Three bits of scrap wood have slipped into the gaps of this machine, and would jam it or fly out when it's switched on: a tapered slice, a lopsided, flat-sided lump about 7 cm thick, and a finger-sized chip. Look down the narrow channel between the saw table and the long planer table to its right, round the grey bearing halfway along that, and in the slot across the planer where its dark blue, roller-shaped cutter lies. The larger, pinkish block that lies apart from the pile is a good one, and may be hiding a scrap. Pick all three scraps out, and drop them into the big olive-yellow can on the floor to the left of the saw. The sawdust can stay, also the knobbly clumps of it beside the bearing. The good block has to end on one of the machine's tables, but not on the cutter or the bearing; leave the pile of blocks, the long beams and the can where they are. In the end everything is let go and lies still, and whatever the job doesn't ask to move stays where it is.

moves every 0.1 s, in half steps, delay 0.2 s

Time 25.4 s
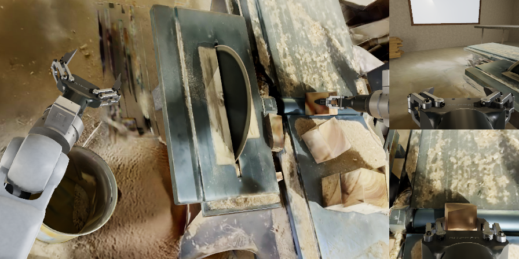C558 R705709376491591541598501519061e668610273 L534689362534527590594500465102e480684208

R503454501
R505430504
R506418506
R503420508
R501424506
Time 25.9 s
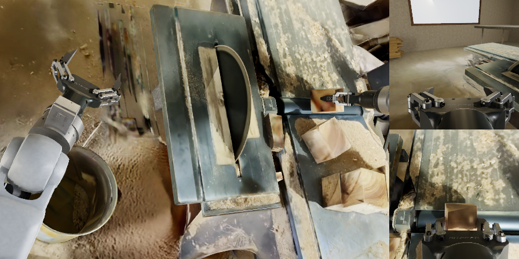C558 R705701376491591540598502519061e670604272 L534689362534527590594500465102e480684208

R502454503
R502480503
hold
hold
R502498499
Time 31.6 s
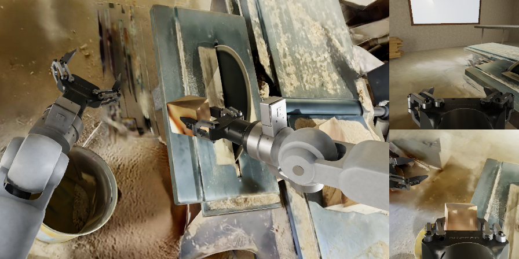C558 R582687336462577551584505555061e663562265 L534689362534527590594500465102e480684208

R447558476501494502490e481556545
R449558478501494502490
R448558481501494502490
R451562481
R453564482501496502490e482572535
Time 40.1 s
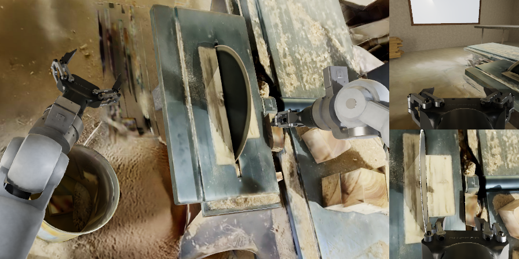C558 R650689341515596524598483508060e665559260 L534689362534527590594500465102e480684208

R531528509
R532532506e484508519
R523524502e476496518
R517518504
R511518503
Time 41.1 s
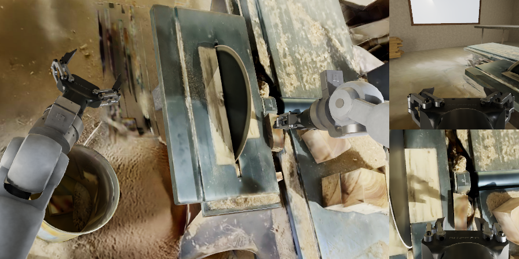C558 R658699344517596521598481506060e657560269 L534689362534527590594500465102e480684208

R507512500
R504508500
R504502500e490496504
R503502498e490496504
R504500500
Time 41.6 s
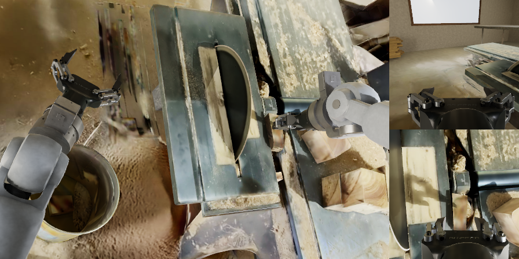C558 R659702344518596521598481506060e655561271 L534689362534527590594500465102e480684208

hold
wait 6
R502518503501500494500
R505536508501500490500
R506550506500500493500
R508548509
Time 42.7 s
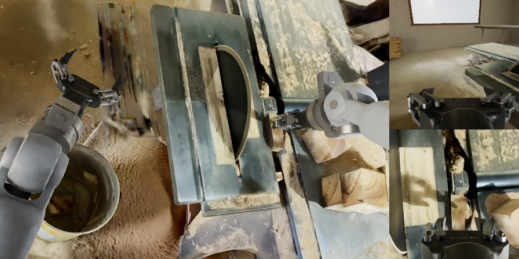C558 R660703345520595522597478505060e653562272 L534689362534527590594500465102e480684208

R510540508
R509534506
R505520504499498498460
R501508502499498498460
R498502501500500500460e510506496
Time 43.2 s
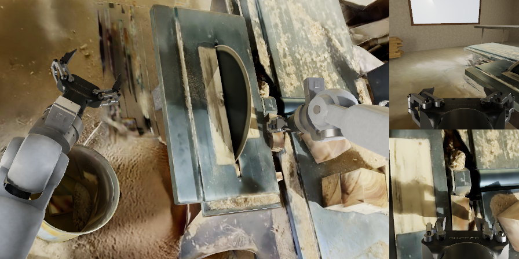C558 R662713347522595522597476505055e652569277 L534689362534527590594500465102e480684208

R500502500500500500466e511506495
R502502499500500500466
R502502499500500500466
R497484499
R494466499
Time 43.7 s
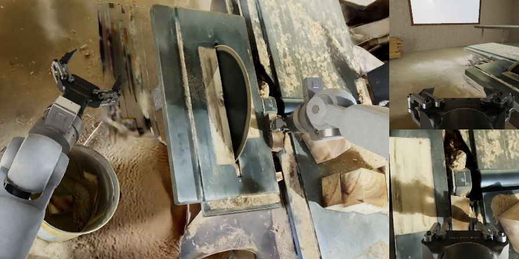C558 R662713347522595522597476506035e653570277 L534689362534527590594500465102e480684208

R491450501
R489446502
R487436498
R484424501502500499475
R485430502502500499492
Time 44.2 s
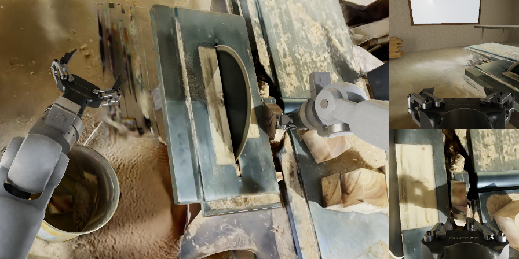C558 R660704346523595521597476506017e652564274 L534689362534527590594500465102e480684208

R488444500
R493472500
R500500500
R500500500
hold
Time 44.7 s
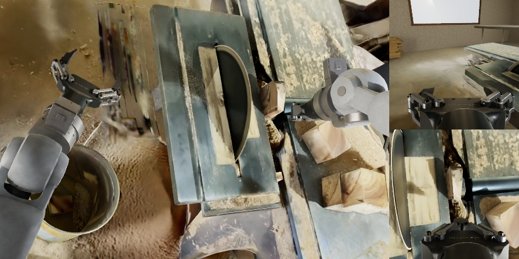C558 R658692347523595522597475505000e651555269 L534689362534527590594500465102e480684208

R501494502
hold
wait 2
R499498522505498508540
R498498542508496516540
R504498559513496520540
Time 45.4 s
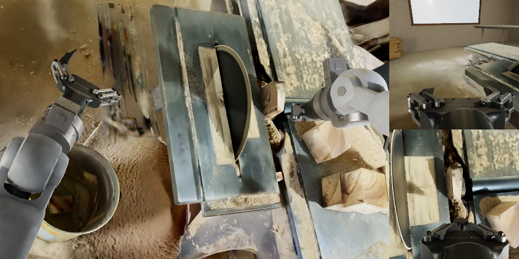C558 R658691347522595522597476506004e652556269 L534689362534527590594500465102e480684208

R502500564513496525536
R505508561512498523523e512528511
R507516557513498520513e502530518
R508536542506498510500
R510554531
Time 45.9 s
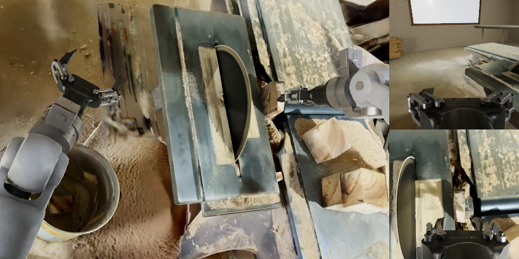C558 R657692361502594533600495509061e658562269 L534689362534527590594500465102e480684208

R503562527
R499560524
R500550519
R500544514e483534525
R499524510500500500460e486518516
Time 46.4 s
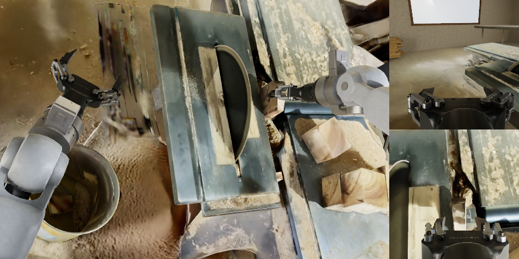C558 R658704369499594534600498509062e656572276 L534689362534527590594500465102e480684208

R502510503499500498460
R501500502500500500460
R500502500500500500467
R499502498500500500471
R499502498500500500471
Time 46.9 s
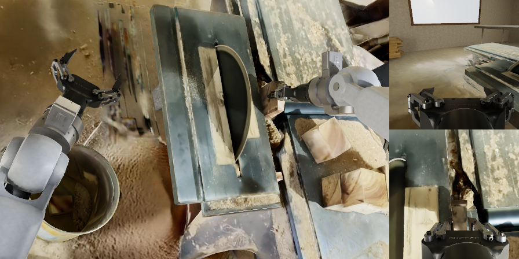C558 R658708370499594534600498509030e654576279 L534689362534527590594500465102e480684208

R499502498500500500471
R502482499
R504460500
R505440504
R506432506
R507430503
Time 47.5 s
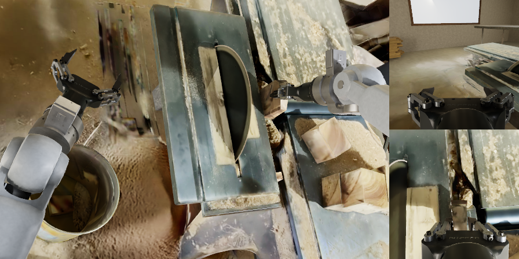C558 R658703370499594534600498509030e654573278 L534689362534527590594500465102e480684208

R506426501
R504454502
R502482503e492486498
Re492496503
hold
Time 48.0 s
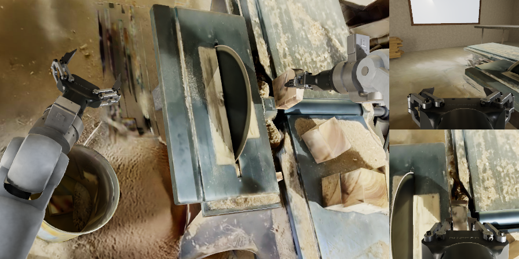C558 R659689371499594534600498509030e654564273 L534689362534527590594500465102e480684208

hold
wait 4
R481474493
R462450484499498503490
R436428474498496504490
R423422468498496504490
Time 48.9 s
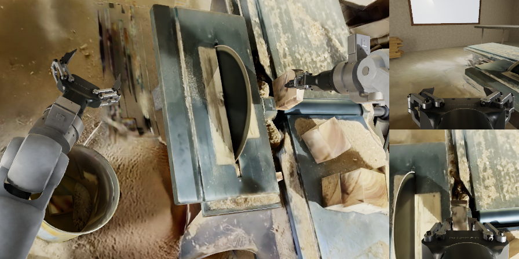C558 R657687369499594534600498509030e653561272 L534689362534527590594500465102e480684208

R422434469498494504490
R431448468498494504490
R438466468e476460477
R437470471499498503490e477464479
R433480469499496503490
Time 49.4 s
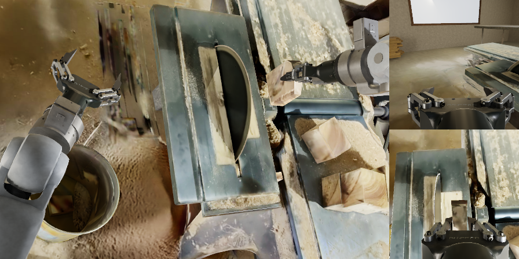C558 R640671362494594532599502512030e649548265 L534689362534527590594500465102e480684208

R435486467498496504490
R432494467496494505490
R433500469496494505490
R433510469498496504490e511504495
R433518469498496504490e519510500
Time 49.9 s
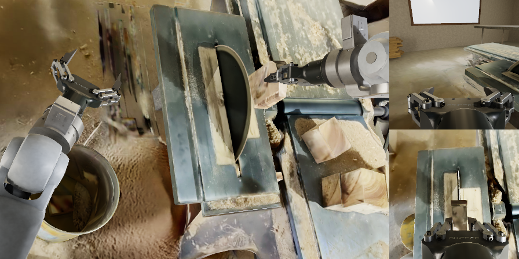C558 R624667355490595531599506514030e644542261 L534689362534527590594500465102e480684208

R429526466497496507490
R435532467496496505490
R439538467495496503490e512522516
R440542469497496502490e523532518
R438544468497496507490
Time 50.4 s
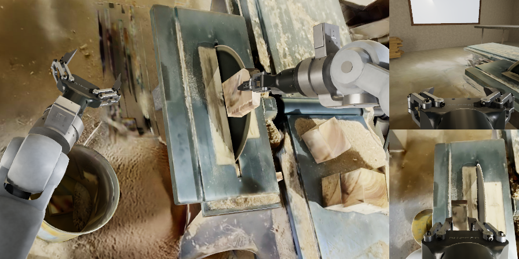C558 R608671349486595529598509517030e645543262 L534689362534527590594500465102e480684208

R438544468497496507490
R444546471498496504490
R443548469497496502490e524550527
R446550470495496503490e537562529
R442548470495496508490
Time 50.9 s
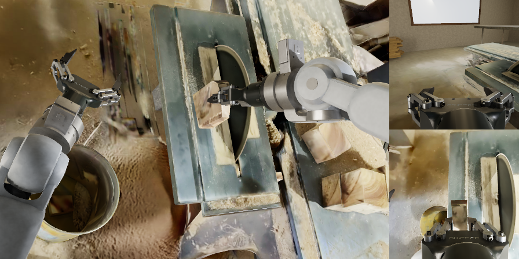C558 R594681343482594528597512519030e646550268 L534689362534527590594500465102e480684208

R445548473
R447550472e513560532
R448554469497496502490e522574531
R444554471497498507490
R449552475
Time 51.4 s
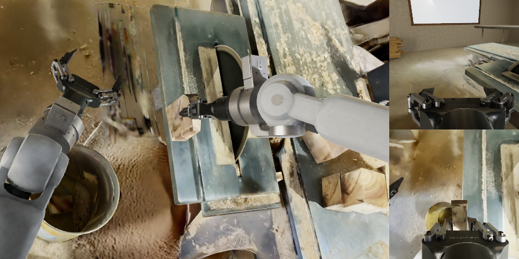C558 R582693337480594526597515521030e650563275 L534689362534527590594500465102e480684208

R450552472498498501490e504572528
R449554471497496502490e512586528
R447556472496498505490
R450554477
R453554477e495582522
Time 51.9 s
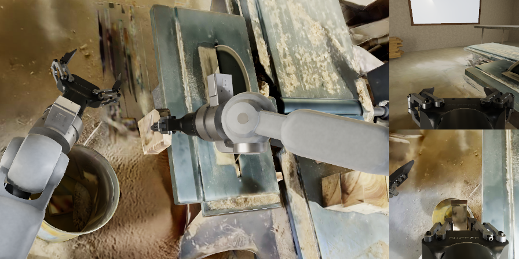C558 R570706331477594524596518522030e650579282 L534689362534527590594500465102e480684208

R453554477498496501490e503594517
R451556474496498505490
R453556477
R453556477
R455558476498498501490e476568510
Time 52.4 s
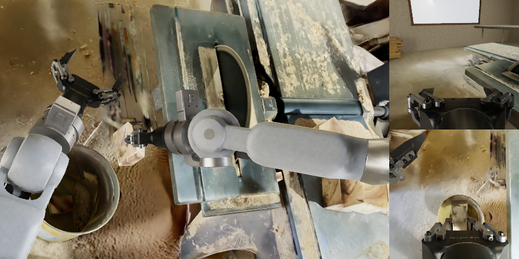C558 R558719326475594523595519523030e647596287 L534689362534527590594500465102e480684208

R458556479e479568508
R473536484
R475528487499498503490
R476530491
R474534485
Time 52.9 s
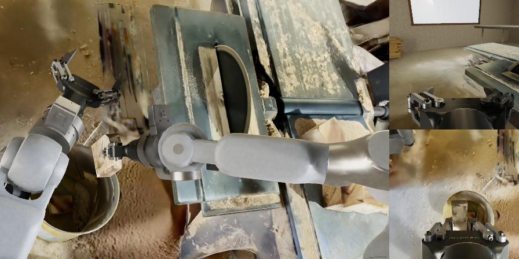C558 R549730322474594522595520524030e640608290 L534689362534527590594500465102e480684208

R482526490
R487520494
R487518494
R488516491
R489514493
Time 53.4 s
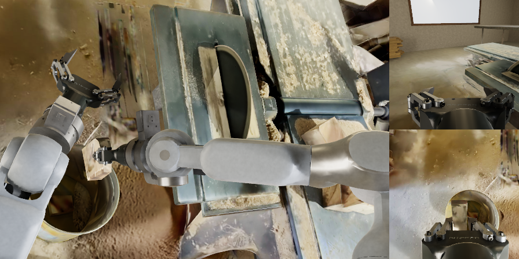C558 R544736320474594522595521524030e637613291 L534689362534527590594500465102e480684208

R492512495
R492512495
R492512495
R491512494498498501490
R495508496
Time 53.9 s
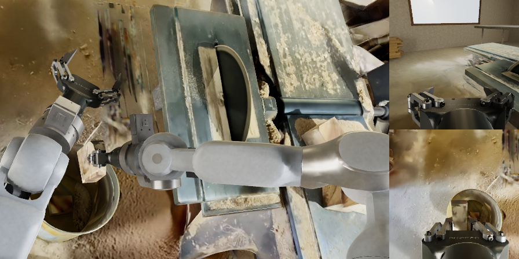C558 R542739319473594522595521524030e634616291 L534689362534527590594500465102e480684208

R499504498
hold
hold
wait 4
R500500500500500500533
R500500500500500500533
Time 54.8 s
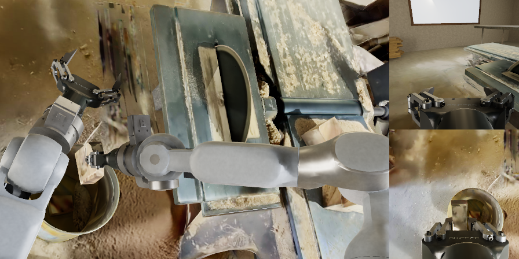C558 R541740319473594521594522525030e634617291 L534689362534527590594500465102e480684208

R500500500500500500529
R500500500500500500511
hold
hold
hold
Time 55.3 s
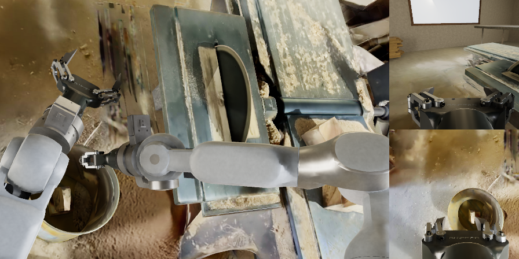C558 R541740319473594521594522525062e634617291 L534689362534527590594500465102e480684208

hold
R522476498500498500500
R542452495502494499500
R566426499502490496500
R575416496501486497500
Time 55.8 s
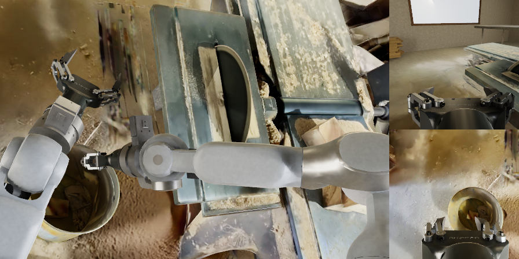C558 R543738318473594521594522526062e636614290 L534689362534527590594500465102e480684208

R583412498501486497500
R589416496501488494500
R590420493501488494500
R591422495501486497500
R585436497501488497500
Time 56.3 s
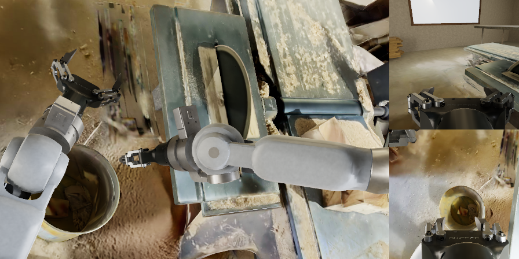C558 R563718316473595518591519537062e653595284 L534689362534527590594500465102e480684208

R577448499501492497500
R566460496501484494500
R563466499503476493500e510434468
R564470498500470493496e499426472
R575472500500466488500
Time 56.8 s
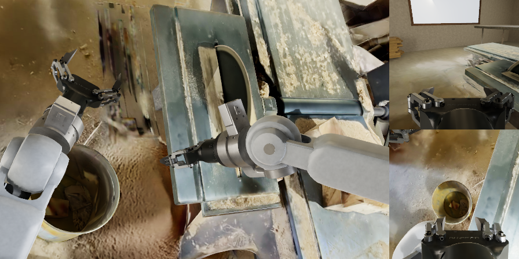C558 R581704315474595514585516550062e667582271 L534689362534527590594500465102e480684208

R576478505503468489494
R573482504503468489500e496450474
R571488501501470490495e482442483
R571492505501472490500
R573498504501472490495
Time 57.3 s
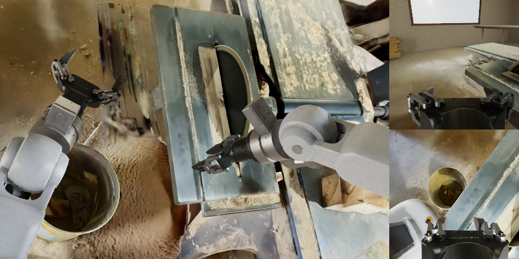C558 R597699314478597507566510575056e667569265 L534689362534527590594500465102e480684208

R572500502502470492500e476458491
R573500504502468492495e463450497
R580502504502466487500
R576504505500466488495
R569504502501468490500
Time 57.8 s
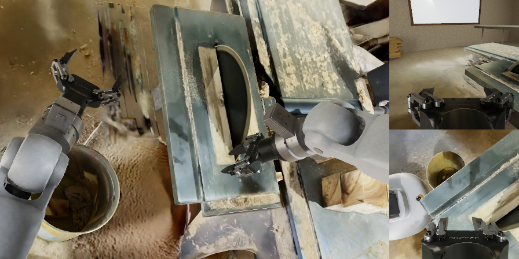C558 R615699314484599502541505591049e662559263 L534689362534527590594500465102e480684208

R569506504502474492500
R569506504501480494500e500494496
R573508504501482494500
R576508505501484494500
R576510505500484496500
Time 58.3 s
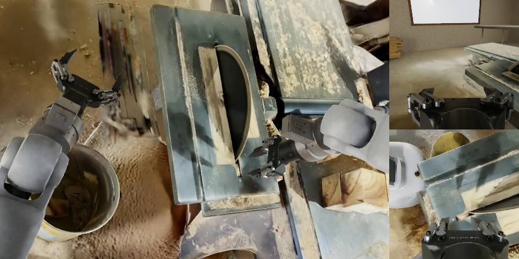C558 R631701314491600500516502599045e661556262 L534689362534527590594500465102e480684208

R576510505500484496500
R576512505501486494500
R573514504501486494500e525518491
R543510501501492497500e521516492
R534508502499492498500
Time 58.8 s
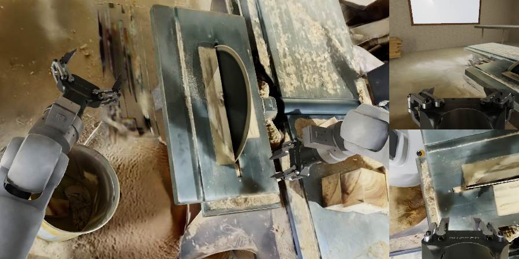C558 R650703316496600499500501600045e663557261 L534689362534527590594500465102e480684208

R537508503499488498500
R544510503501492497500
R531508500501496497500
R524506501501496497500
R521504503500494500500
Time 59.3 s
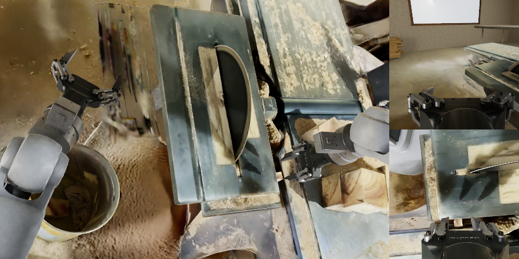C558 R659705316498600498492501600045e666560261 L534689362534527590594500465102e480684208

R520504502
R519504500500498500500
R516504499501496497500
R516504499
R514504500500498500500e511508495
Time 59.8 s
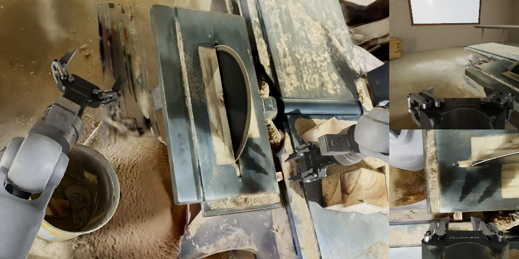C558 R664706317499600499487501599045e666561261 L534689362534527590594500465102e480684208

R513504502e511508495
R507502500
hold
hold
hold
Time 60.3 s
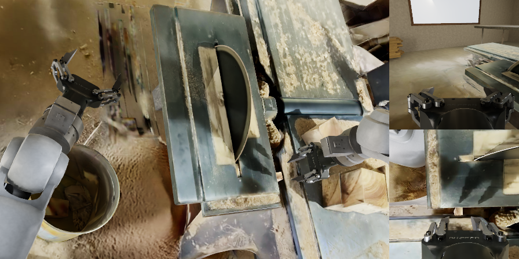C558 R666707317500600499486501599045e668563261 L534689362534527590594500465102e480684208

R502520499500498500500
R502542499
R501550497
R500546500
R501538502
R500532500
R499528503
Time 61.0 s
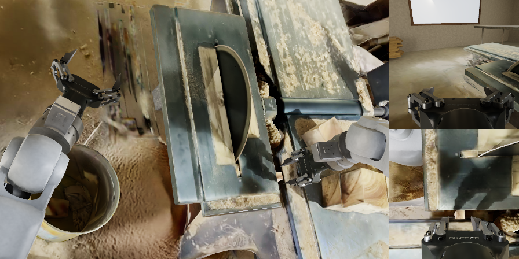C558 R667716316500600498485502599045e668568264 L534689362534527590594500465102e480684208

R499528503
R499516503502498499460e507516500
R498506501500498500460e508508497
R497500502501500502466
R500502500500500500482
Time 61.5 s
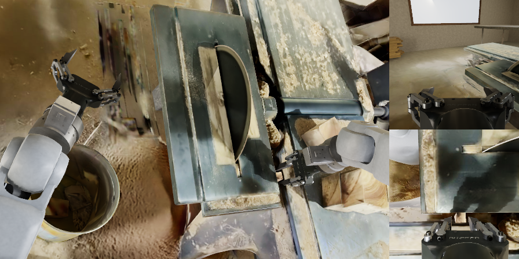C558 R667722316501600499484501599027e668572266 L534689362534527590594500465102e480684208

R500502500500500500482
R499502498500500500482
R500484500
R500466500
R499454503
R501454502
R500450500
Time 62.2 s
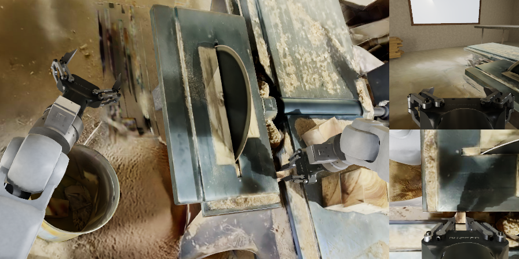C558 R667718316501600498484502599020e669570264 L534689362534527590594500465102e480684208

R500446500
R498444501
R498446501e510474468
R498468501e510486478
R498488504
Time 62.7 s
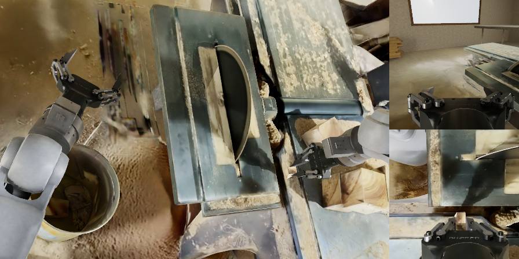C558 R667705316501600498484502599020e669562259 L534689362534527590594500465102e480684208

hold
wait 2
R473492498499500503490
R447486498499500506490
R429484499500500507490
R426484499500500507490
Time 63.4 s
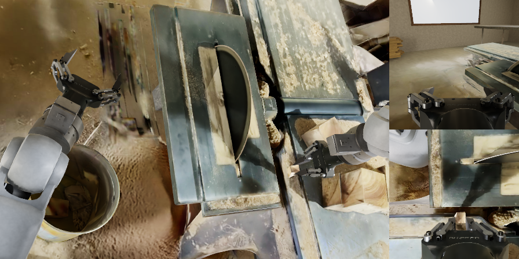C558 R664702316499600498485502599020e670560257 L534689362534527590594500465102e480684208

R425488497
R423490498499498503490
R423492498500498504490e495502508
R423492498500498504490e499504506
R424494495499498506490
